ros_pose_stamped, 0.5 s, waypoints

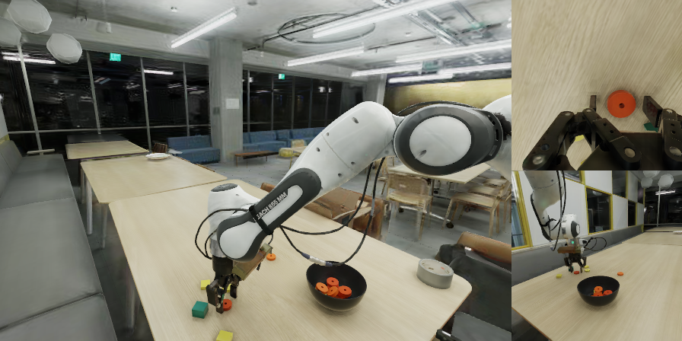R 677 214 14, -1 0 -100, -26 97 0, 59. Camera 200 578 550, 69 -69 -24, -71 -71 1
pose: {position: {x: 0.6770, y: 0.2139, z: 0.0137}, orientation: {x: 0.131, y: -0.991, z: 0.002, w: 0.004}}
gripper: {position: 0.0593}

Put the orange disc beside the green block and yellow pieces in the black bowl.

pose: {position: {x: 0.6790, y: 0.2149, z: 0.0174}, orientation: {x: 0.131, y: -0.991, z: 0.001, w: -0.001}}
gripper: {position: 0.0061}
